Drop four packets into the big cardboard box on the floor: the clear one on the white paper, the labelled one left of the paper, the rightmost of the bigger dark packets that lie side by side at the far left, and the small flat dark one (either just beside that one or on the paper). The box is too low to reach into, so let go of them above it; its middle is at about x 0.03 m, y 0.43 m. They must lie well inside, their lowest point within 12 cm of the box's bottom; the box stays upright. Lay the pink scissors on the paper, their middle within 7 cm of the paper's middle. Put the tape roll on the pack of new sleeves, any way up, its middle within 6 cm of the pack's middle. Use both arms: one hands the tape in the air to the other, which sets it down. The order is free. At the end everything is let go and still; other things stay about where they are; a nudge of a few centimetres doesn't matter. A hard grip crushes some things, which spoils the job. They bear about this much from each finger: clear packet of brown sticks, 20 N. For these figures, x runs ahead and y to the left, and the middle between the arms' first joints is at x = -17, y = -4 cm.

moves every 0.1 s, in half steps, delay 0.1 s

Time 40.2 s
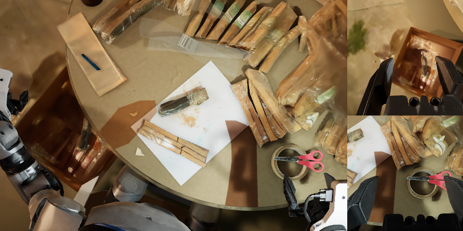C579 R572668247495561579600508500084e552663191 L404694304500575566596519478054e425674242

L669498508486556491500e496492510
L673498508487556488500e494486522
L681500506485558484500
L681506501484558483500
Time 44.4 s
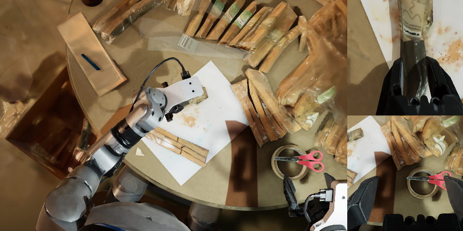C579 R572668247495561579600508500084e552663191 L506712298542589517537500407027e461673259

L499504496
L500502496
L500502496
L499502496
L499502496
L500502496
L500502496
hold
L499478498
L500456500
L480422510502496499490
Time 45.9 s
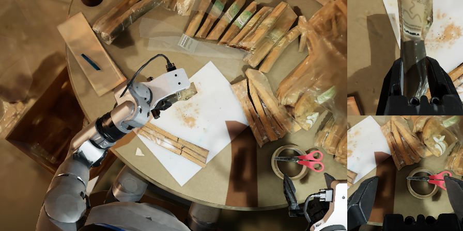C579 R572668247495561579600508500084e552663191 L494702297542589515543495410027e451670264

L364466563521470483490
L360466558522466485490
L351468553521460487490
L346468546517452495490
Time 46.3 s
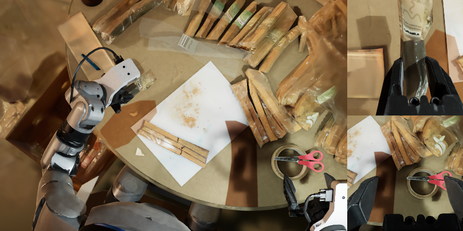C579 R572668247495561579600508500084e552663191 L469702303544586527560494420027e435672257

L341470539513444501490
L336474531508440503490
L330478522506438504490
L329480519506438504490
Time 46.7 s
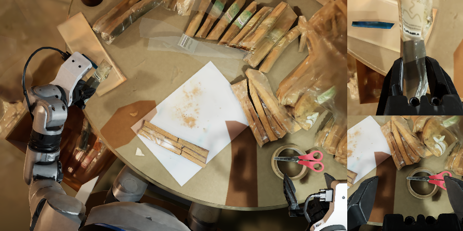C579 R572668247495561579600508500084e552663191 L443700306534585540582495443027e427671251

L328482517505438507490
L329482514506440509490
L332484511504442509490
L368484509503454507490
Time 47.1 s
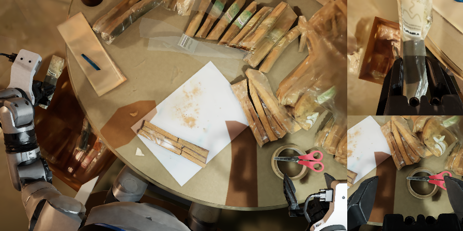C579 R572668247495561579600508500084e552663191 L416700307517587547597495475027e422668249

L400484508503466507490
L440486507505482507490
L464484508506490509490
L478480511507496508490
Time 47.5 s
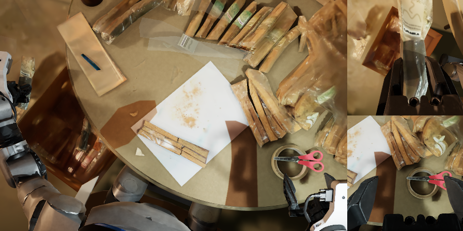C579 R572668247495561579600508500084e552663191 L403701307508588548600495492027e420664251

L481480512507498508490
L483480511507498508490
L483480511506498509490
L487484510505498507490
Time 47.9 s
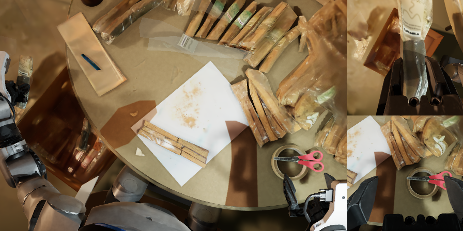C579 R572668247495561579600508500084e552663191 L402700308507587549600496492027e420664252

L491490506
L494496502
L496498501
hold
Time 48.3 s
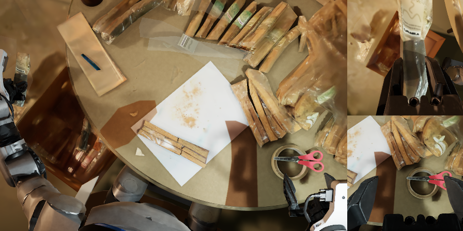C579 R572668247495561579600508500084e552663191 L401698309505586551600498493027e420664252

hold
hold
hold
L500500500500500500524
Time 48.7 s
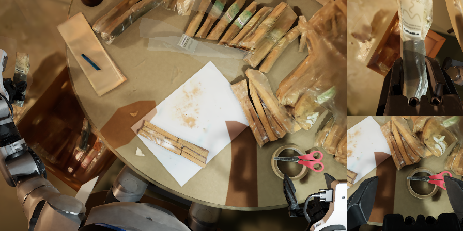C579 R572668247495561579600508500084e552663191 L401698309505586551600498493027e420664252

L500500500500500500524
L500500500500500500519
hold
hold
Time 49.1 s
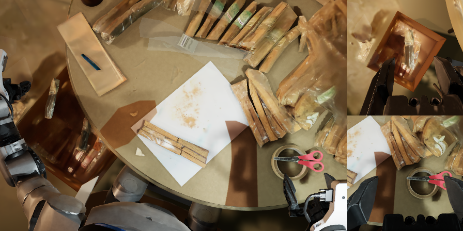C579 R572668247495561579600508500084e552663191 L401698309505586551600499493050e420664252

hold
hold
L519500494500512500519
L537500490501524497519
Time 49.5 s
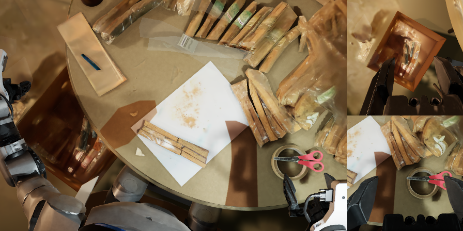C579 R572668247495561579600508500084e552663191 L401698309505586551600499492055e420664251

L571498485503546497509
L598498482504562494500
L617496479504574494500
L621494475503576492500
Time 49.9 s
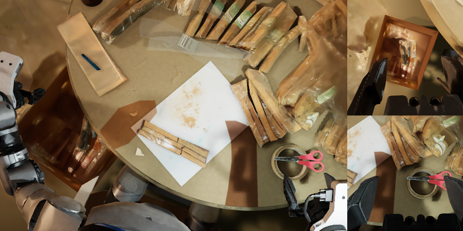C579 R572668247495561579600508500084e552663191 L411698306518586548594499466068e419666247

L623496473503578492500
L622496471503578492500e485490484
L619498470503578492500e484484491
L622498465502578488500
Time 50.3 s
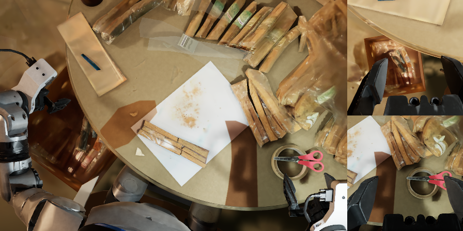C579 R572668247495561579600508500084e552663191 L432697301542584534565499424068e418666244

L621500463502576488500
L616498462503576490500
L612498457501576493500e502486527
L609500455501576493500e504482533
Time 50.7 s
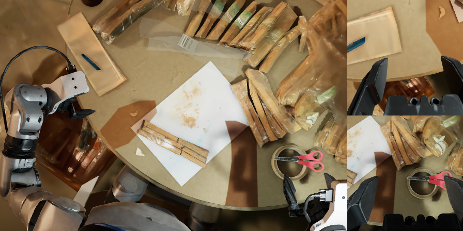C579 R572668247495561579600508500084e552663191 L449696296555582516530499404068e418665247

L622506443499568498500
L634508436499560503500
L639510427500554511500
L635516423500550515500e559498563
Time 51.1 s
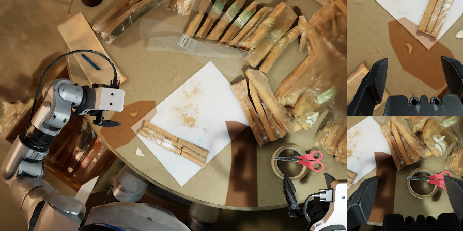C579 R572668247495561579600508500084e552663191 L470696287556582494488501401068e422663254

L627520419498546518500e571496564
L617524415497544519500
L590524428495534515500
L561518452499524513500
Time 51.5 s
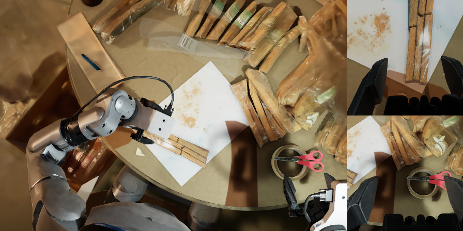C579 R572668247495561579600508500084e552663191 L492698275545587481460500408068e434663265

L529510476499512507500
L515504490
L507500497
L508496499e502494506
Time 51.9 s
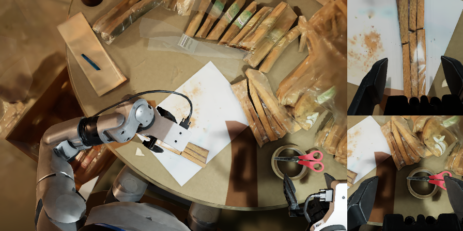C579 R572668247495561579600508500084e552663191 L497700271539589477453498412068e441663268

L508496499e502494506
L509494494
L507496495
L504496499
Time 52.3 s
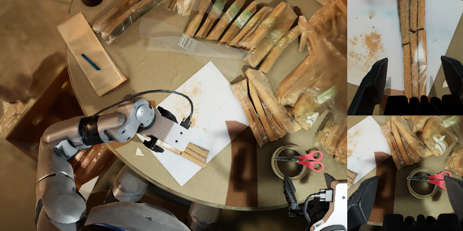C579 R572668247495561579600508500084e552663191 L497700271539589478453498412068e441663268

L503496501
hold
hold
hold
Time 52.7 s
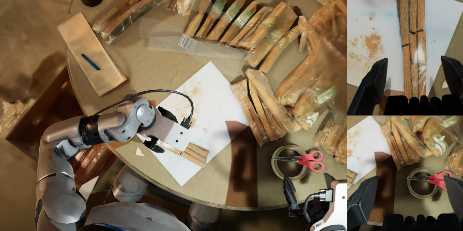C579 R572668247495561579600508500084e552663191 L498699271539589477453498412068e441663268

hold
L503522497
L503546492
L500562489
L499564492
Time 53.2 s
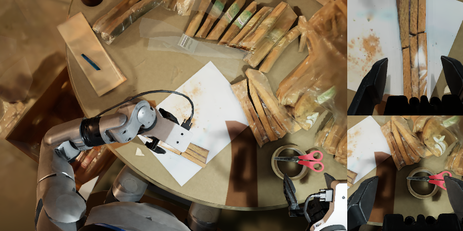C579 R572668247495561579600508500084e552663191 L498704270540589477453498412068e441665267

L499552498
L499544498
L499528496
L498516494
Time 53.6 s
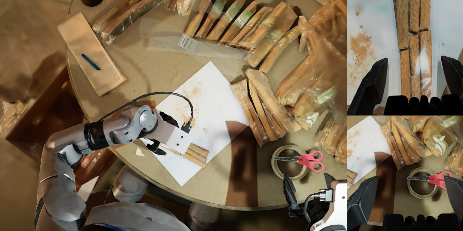C579 R572668247495561579600508500084e552663191 L499711270540589477453498412068e441668264

L498508494501500502495
L498506494501500502495
L498506494499500503490
L500502496500502500490
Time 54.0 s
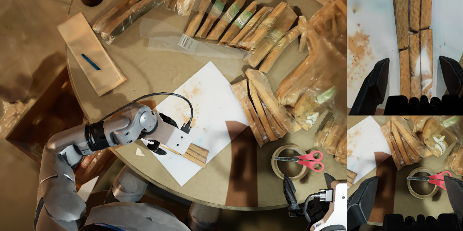C579 R572668247495561579600508500084e552663191 L498713270540589477454498411061e441668264

L500502496500500500490
L499502498500500500490
L500500500500500500490
L500500500500500500490
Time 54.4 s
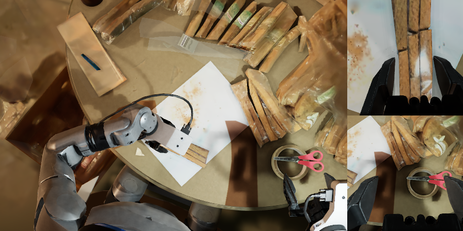C579 R572668247495561579600508500084e552663191 L498713270540589478454498411048e441668264

L500500500500500500490
L500500500500500500490
L500500500500500500495
L500500500500500500495
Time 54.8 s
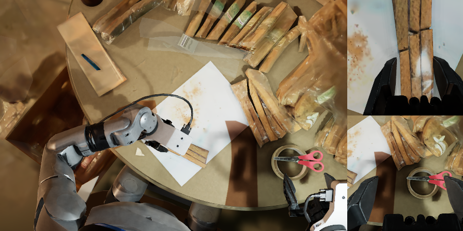C579 R572668247495561579600508500084e552663191 L498713270540589478454498411045e441668264

L500500500500500500495
L500500500500500500505
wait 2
L500478500
L500456500
L488422507499492498500
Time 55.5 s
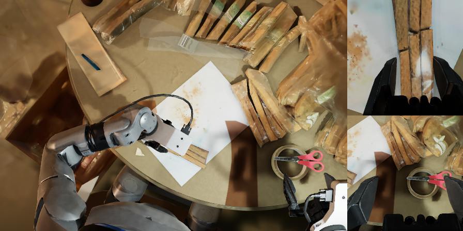C579 R572668247495561579600508500084e552663191 L498711269539589477453498412045e440668264

L475404514499484498500
L435430526499460496500
L404462536500440496500
L385484546502428495500
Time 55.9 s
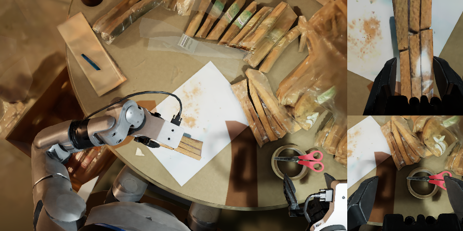C579 R572668247495561579600508500084e552663191 L487700273542590485473496404045e432664262

L387482556506428493500
L383482562508426493500
L380480567510426494500
L378480568510424494500
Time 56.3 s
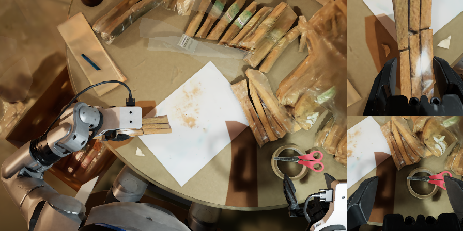C579 R572668247495561579600508500084e552663191 L469700279546589503512497401045e420664251

L372484568509424496500
L367488566507422497500
L365490562506422498500
L362492559504422499500
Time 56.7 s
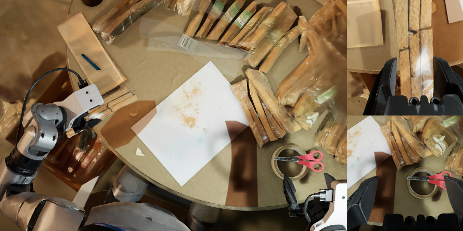C579 R572668247495561579600508500084e552663191 L448699289541588526555499416045e415664241

L358494554504422499500
L355498551502420499500
L356498549502420499500
L361498547500424500500
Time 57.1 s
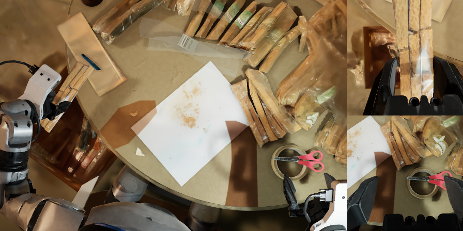C579 R572668247495561579600508500084e552663191 L426698299527586543586498449045e415665241

L364500541500428500500
L391500528499442503500
L415500519499458503500
L451498507498478505500
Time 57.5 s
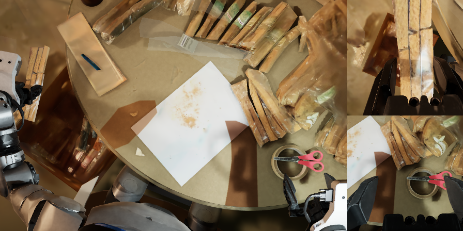C579 R572668247495561579600508500084e552663191 L408699307510586550599497486045e417664247

L470496501500490504500
L485494500
L487492501
L487494501
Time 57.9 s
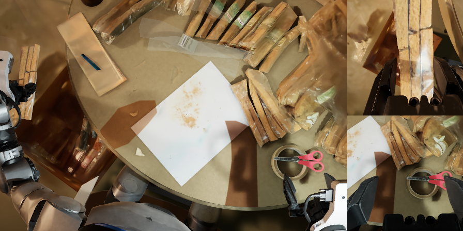C579 R572668247495561579600508500084e552663191 L404699308507586550600496493045e417663249

L489494500
L491494499
L494496500
L496498500
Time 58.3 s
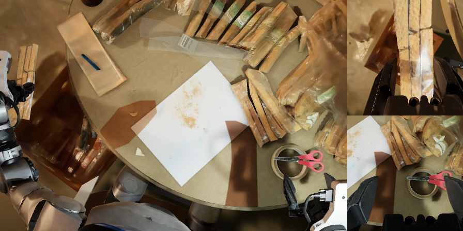C579 R572668247495561579600508500084e552663191 L403699308506586551600498493045e417662249

hold
hold
hold
R505508502495492493490 L500500500498500501524
R512514504488482485490 L500500500500500500524
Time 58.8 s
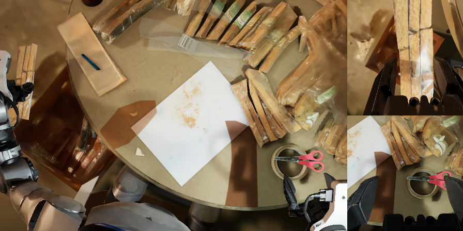C579 R572668247495561579600507500082e552662191 L403698308505586551600498493050e417662249

R523528508479466474494 L502500499500500500514
R530536510471456466500
R533542513467448461500e533444496
R535544512466446458500e535438501
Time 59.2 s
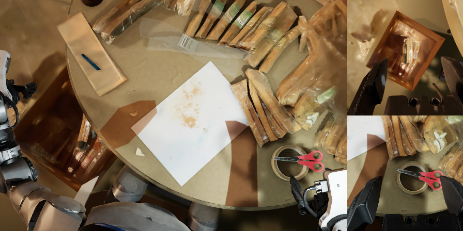C579 R578673249492575566596490524074e556657192 L403698308505586551600499493068e417662249

R533546513467444461500
R531548513468446463500
R537546511467446459500
R541546505463446456500e519462542
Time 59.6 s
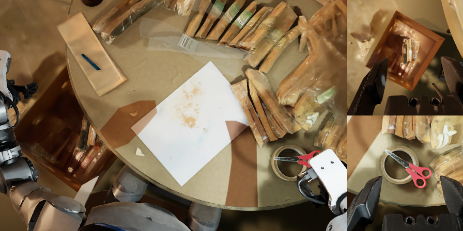C579 R583678252491587549581478554074e561649195 L403698308505586551600499493068e417662249

R543546505463446456500e514466546
R544546502463448456500
R542550503462448459500
R544548502463448456500
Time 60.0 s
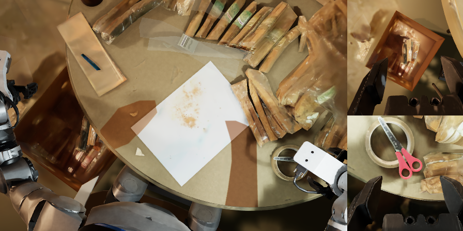C579 R590685255502596529552474582074e563644204 L403698308505586551600498493068e417662249

R542544503464448458500
R541542501465450460500
R533530502472462468500
R525522499480472476500
